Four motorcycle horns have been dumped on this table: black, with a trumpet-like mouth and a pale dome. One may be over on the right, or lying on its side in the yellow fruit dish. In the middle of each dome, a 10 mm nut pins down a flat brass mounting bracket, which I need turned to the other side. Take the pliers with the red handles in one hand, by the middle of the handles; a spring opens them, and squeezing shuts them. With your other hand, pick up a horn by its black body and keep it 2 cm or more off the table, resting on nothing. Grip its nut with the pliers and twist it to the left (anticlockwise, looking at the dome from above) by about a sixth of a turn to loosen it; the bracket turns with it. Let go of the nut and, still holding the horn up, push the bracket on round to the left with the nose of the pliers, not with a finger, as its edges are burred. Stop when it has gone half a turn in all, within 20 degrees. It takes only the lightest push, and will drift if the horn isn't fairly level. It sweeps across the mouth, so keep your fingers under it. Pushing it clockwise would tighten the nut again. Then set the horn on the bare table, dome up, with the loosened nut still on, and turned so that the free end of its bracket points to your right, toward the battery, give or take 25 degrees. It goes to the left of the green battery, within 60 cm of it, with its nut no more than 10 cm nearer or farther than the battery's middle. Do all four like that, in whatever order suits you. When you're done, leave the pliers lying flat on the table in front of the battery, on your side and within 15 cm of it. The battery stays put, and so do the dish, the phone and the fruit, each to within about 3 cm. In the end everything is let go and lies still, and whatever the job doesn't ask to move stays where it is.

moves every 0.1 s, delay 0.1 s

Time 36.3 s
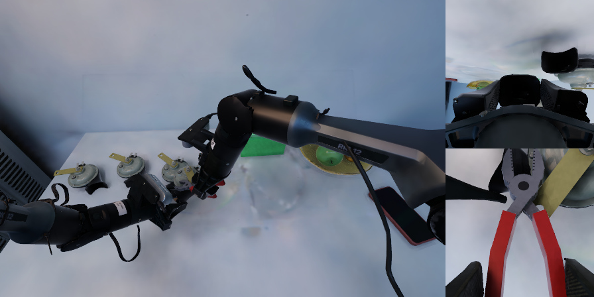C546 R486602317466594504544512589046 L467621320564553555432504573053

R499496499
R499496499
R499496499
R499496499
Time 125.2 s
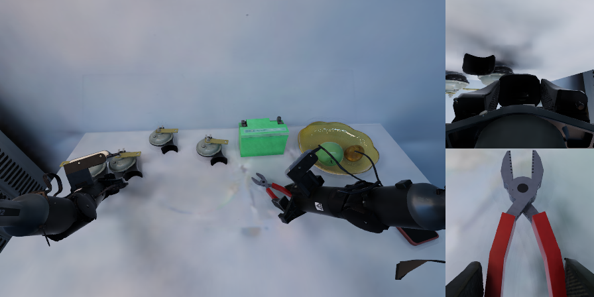C546 R535623325462575555573488567046 L413620334470560574408501461053

R512486507502503494500 L530483495507510502490
R515485507501503493500 L538483493507512502490
R511487506501503495500 L528482498508509502490
R507486502500501497500 L528481499509509502490
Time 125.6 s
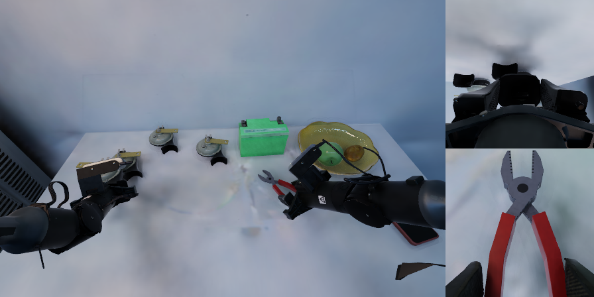C546 R539621326470578555574482565046 L424620330479562576404501473053

R504486498499500498500 L531481497509509502490
R503485496498499498500 L537481495509511502490
R501487498 L527481498509508501490
R495485495497495502500 L527482498508508501490
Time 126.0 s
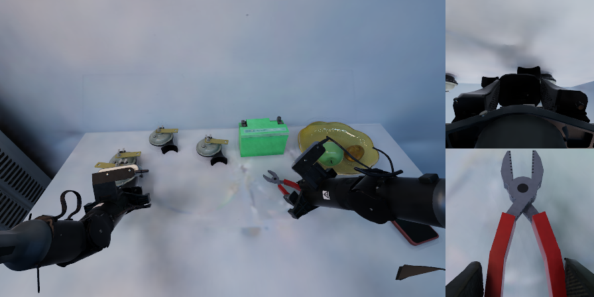C546 R541619324474581553573481565046 L435620326489561578401501485053

R490483492497493504500 L531482497509509501490
R487480489496492505500 L537482495509511501490
R490483493498495504500 L527482498509508501490
R489483494499494504500 L527482498508508501490
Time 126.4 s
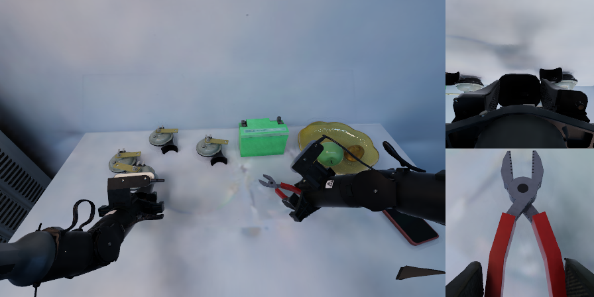C546 R538615320468583546568487572046 L447620322499561579400501497053

R486481493499493506500 L531483496508509500490
R482478491499491507500 L537483494508511500490
R486481494500494506500 L528483498509508500490
R486480495501494506500 L528483498509508500490
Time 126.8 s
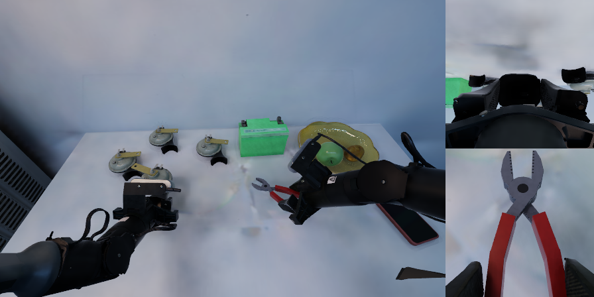C546 R534612316460583539562493578046 L457619318508561579400502509053

R485479495502493507500 L532483497509509499490
R481476493502491509500 L538485494508511499490
R485480496502493507500 L529486498507508499490
R485480497502494507500 L531485499507508499490
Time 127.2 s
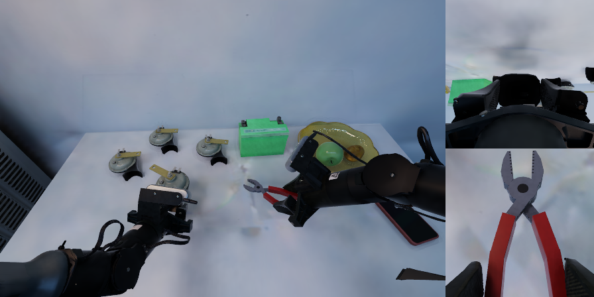C546 R529607312451580535556498583046 L468619313518560578402502521053

R483478497503494508500 L536484499508509499490
R481477496504493509500 L541484497508511498490
R484480497503493508500 L533484499508509498490
R485487501503495505500 L528488501508507498490
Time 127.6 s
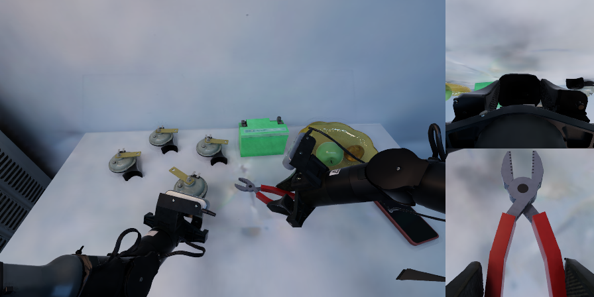C546 R524603311443576532550501587046 L478619310527560575406501533053

R486492503503497504500 L525491502508506497490
R488496505502499503500 L524492503508505497490
R490498507 L522490504508504496490
R492499508502500501500 L520488505508504496490
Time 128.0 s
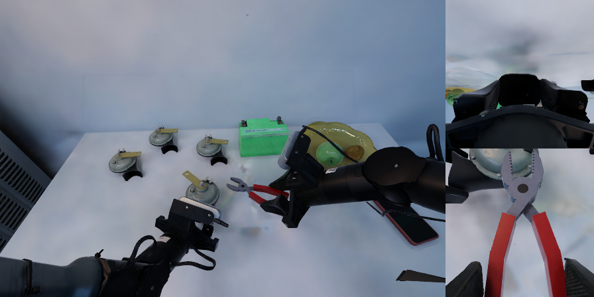C546 R520601310439573531546501589046 L484622307531561573408500539053

R493498507 L518486506508503496490
R494498507 L516486506508503496490
R494498507 L516486506508503495490
R494498507502501502500 L515486506507503495490
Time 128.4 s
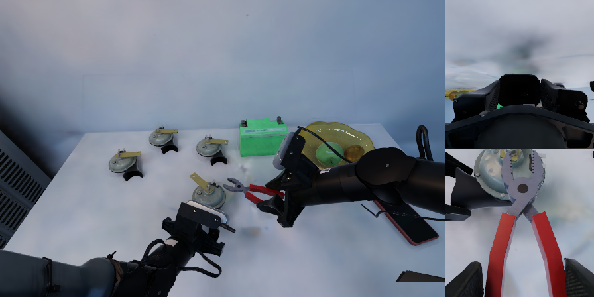C546 R518602311438573531545501589046 L487624306534561572410500543053

R494497507 L516486506507503495490
R496497506 L514485506507502496490
R498498505 L512485507507501496490
R499497505 L510483508508501496490
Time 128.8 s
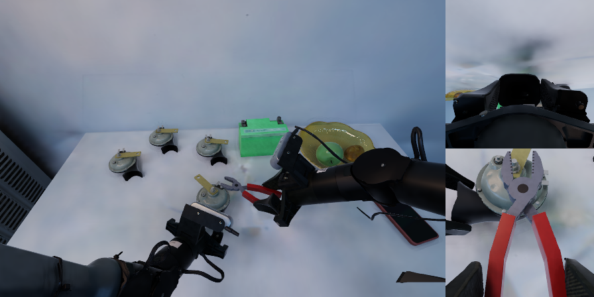C546 R517602311438572531545501589046 L489625305536561571411500545053

R499497504 L508483509508500496490
R499498504 L507483509508500496490
R499498504 L507483509507500496490
R499498503 L506485507506500496490
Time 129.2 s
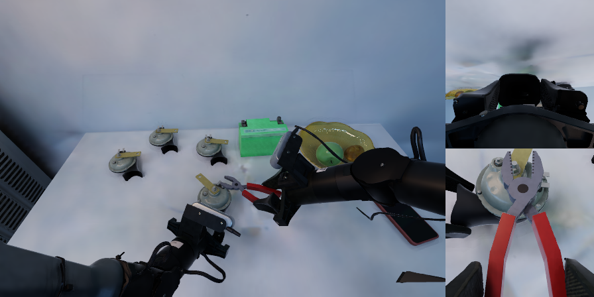C546 R516602312438571532546501589046 L490624306536559572411500545053

R499498502 L504490504504500497490
L503493502503500498490
L502496501
hold
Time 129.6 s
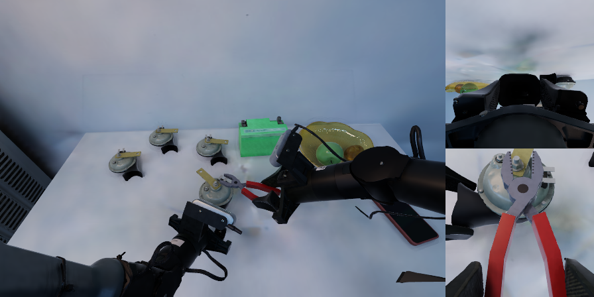C546 R516601312437571532546500589046 L492621307538555575411500545053

hold
hold
R499504499500499500504
R498507499
R497512499
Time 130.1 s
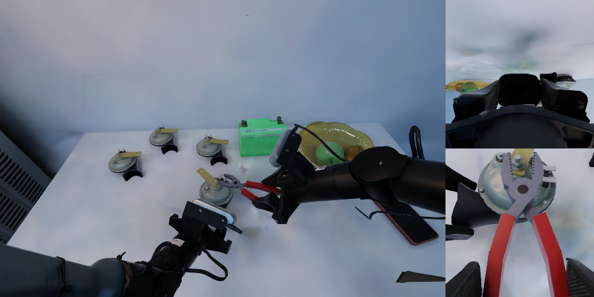C546 R516602313437571532546500589050 L492621307538555575411500545053

R497515498
R498513498
R496510499
R495508500
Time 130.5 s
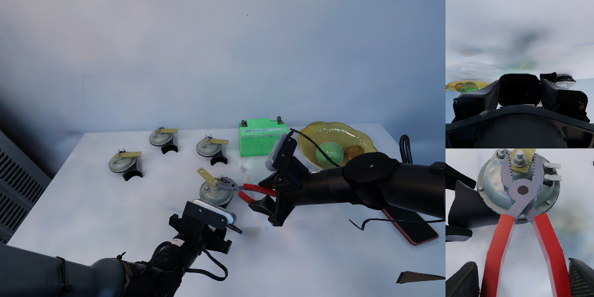C546 R514605313437570532546500589051 L492621307538555575411500545053

R494507501
R494504502
R493501503
R492500504
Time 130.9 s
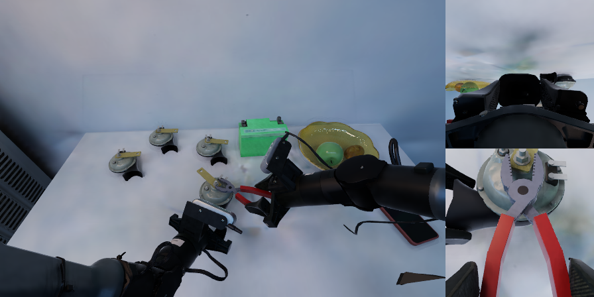C546 R512607313437571532545500589052 L492621307538554575411500545053

R493500503
R496500502
hold
hold
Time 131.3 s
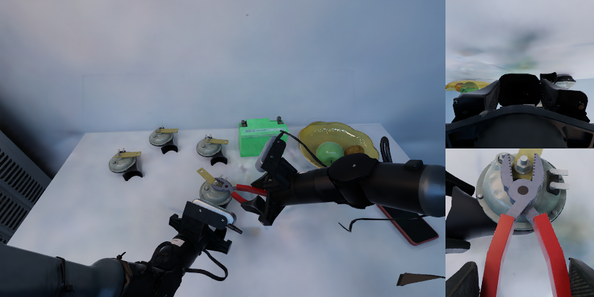C546 R511607314437571532545499589052 L492621307538554575411500545053

hold
hold
R500499500499501500460
R500499500500501500460
R501499502500497500474 L498500500499505500490
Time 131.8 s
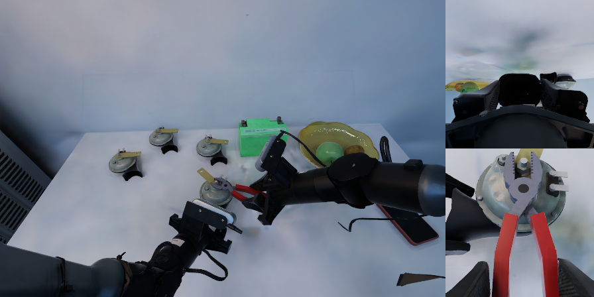C546 R510607315437571532546501589034 L492621308538554575411500545053

R502500503501494500484 L495500500499509500490
R503500505501490500484 L493501499499516500490
R504502505501487500484 L491503498499520500490
R504502506501485500490 L490504497499523500490
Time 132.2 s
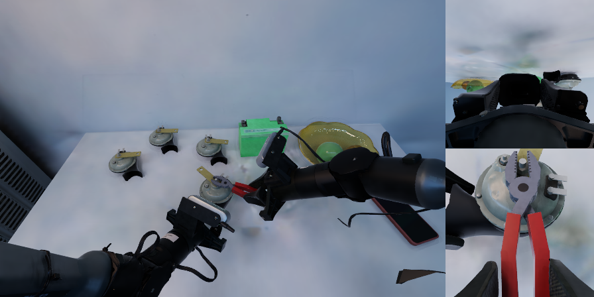C546 R511606317435570530542501591028 L490620309546554571416502554053

R504502505501484499490 L490504497498524500490
R503502505501484499490 L491504497498524500490
R503502505501484500490 L491503497498524500490
R502501502501488500490 L495502498499516500490
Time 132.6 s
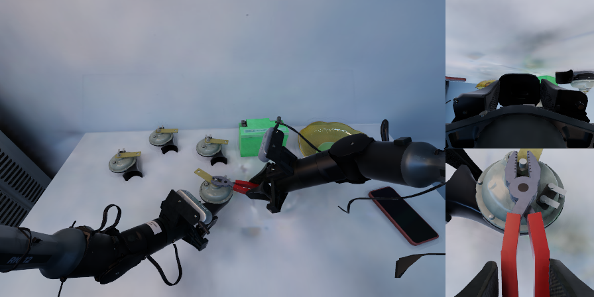C546 R512607319431570520529501596028 L486620310563554556432504573053

R503501502501489500490 L496502499499515500490
R502501504501489500490 L497502500500515500490
R501500504501489500490 L497501501500515499490
R501501503501489500490 L497502500499516499490
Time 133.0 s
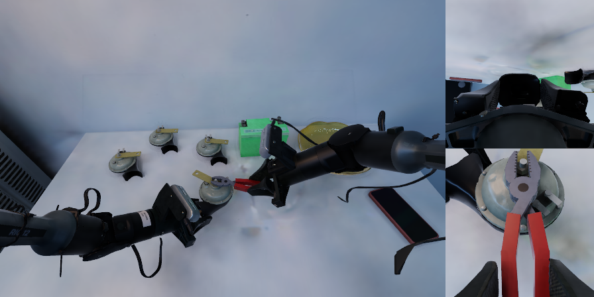C546 R512607321429569513519501598028 L484620311572554545444505583053

R501501503501489500490 L497502500499517499490
R501501502501489500490 L497501500499516499490
R501500499500492500490 L499501498499511499490
R500500497500495500490 L501501497499506498490
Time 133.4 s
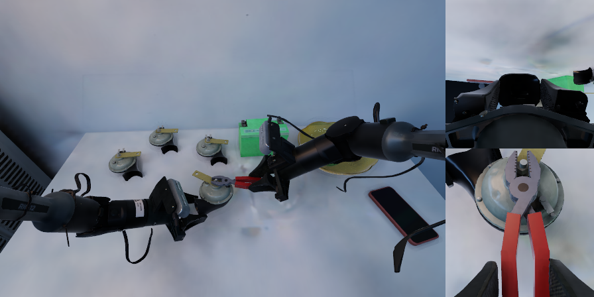C546 R513607323428569507509500600028 L482620313578554532458506591053

R500500497 L503500497499502498490
R500500497 L503500497
R500500497 L503500498
R500500497 L503500498
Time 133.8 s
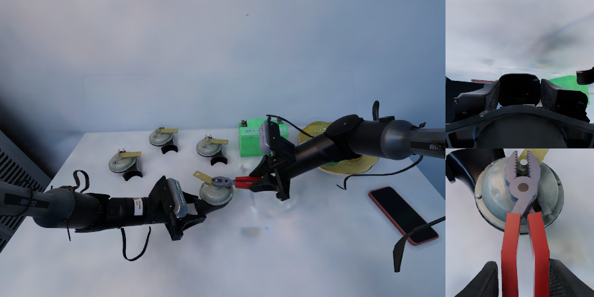C546 R513607323428569505507500600028 L481621312579554530461506592053

R499500497 L502501498
R499500498 L502500498
hold
hold
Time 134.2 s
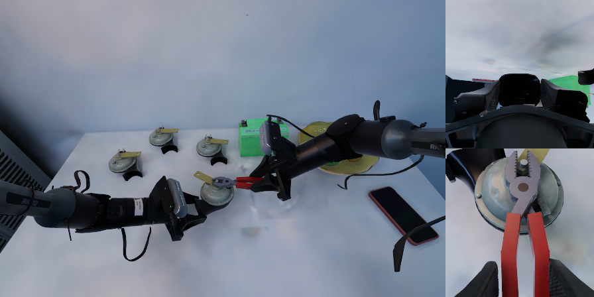C546 R513607323428569505506500600028 L482621312579553529461507592053

hold
R499495499500500502521
R499491499500500504521
R499483502498504502513
R498477506497509500500 L495504502
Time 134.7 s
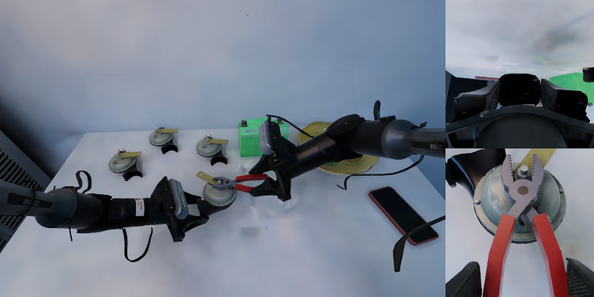C546 R512606322427568503505500600049 L483619311581551528464507593053

R498477510495514495500 L494505503
R499482511494516490500 L495504503
R500488513494518487500 L495504503
R501490514494519486500 L496503502
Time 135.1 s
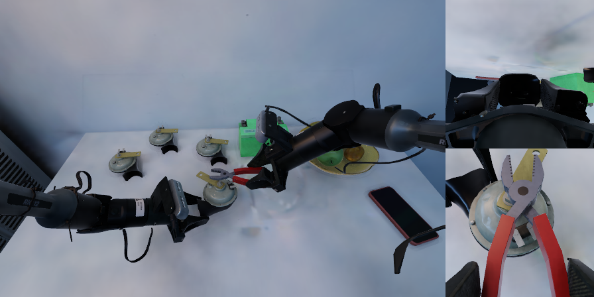C546 R511601324432573506516506599050 L483620311581552528464507593053

R501489515495520486500 L497502502
R501488516495520486500 L498501501
R499491516495518485500
R498496514493516484500
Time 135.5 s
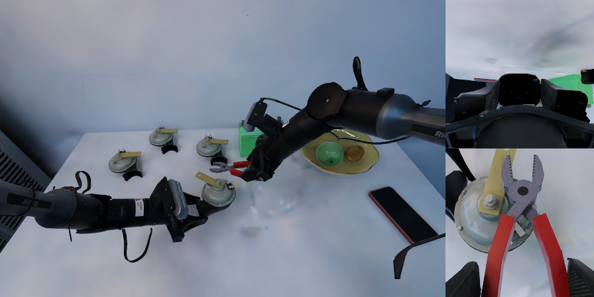C546 R510598328447584512534509594050 L483620311580553528463507592053

R498503510493512486500
R499506507495508489500
R498507506497504492500
R498506506498503493500
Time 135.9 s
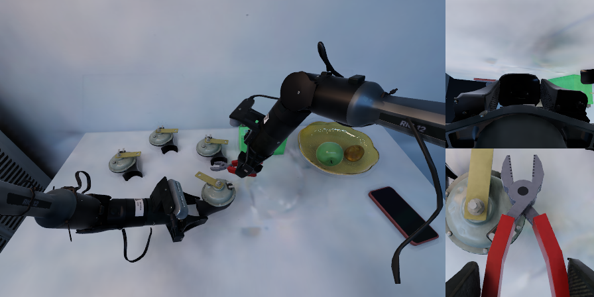C546 R508599329462592508544510589050 L482620312580553529462507592053

R497505506498502494500
R498504506499503495500
R499502505500503497500
R501500505501503498500
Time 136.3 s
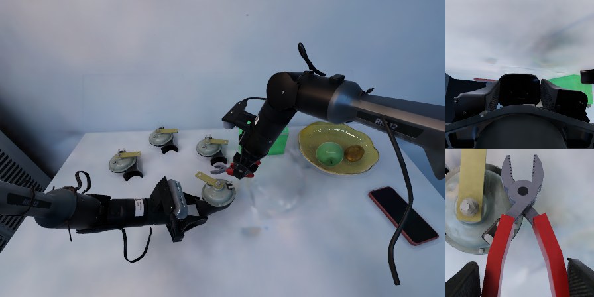C546 R507602330468595505544510589050 L482620312580553529462507592053

R501498505
R501498505
R501498506502502501500
R501498506502502501500
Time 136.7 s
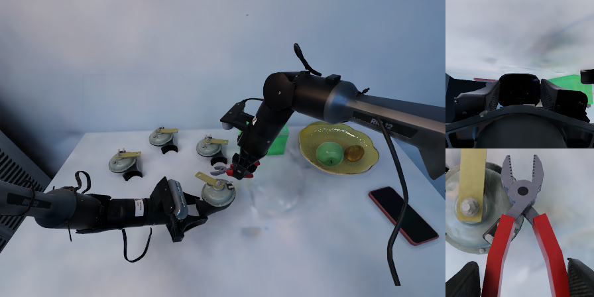C546 R507602330470595504545510589050 L482620312580553529462507592053

R500498505
R500498505
R500498504
R500499502
hold
